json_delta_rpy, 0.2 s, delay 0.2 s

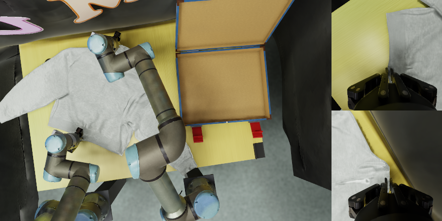R 807 30 95, 27 -12 -96, 78 -55 29, 9. L 366 299 28, 0 0 -100, 85 -53 0, 9. Camera 397 -154 1379, 4 -1 -100, -15 -99 0

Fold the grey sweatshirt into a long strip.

{"right": {"position": {"x": -0.4, "y": -0.3, "z": -0.6}, "grip": 0.00}, "left": {"position": {"x": -0.5, "y": -0.9, "z": 1.2}, "grip": 0.00}}
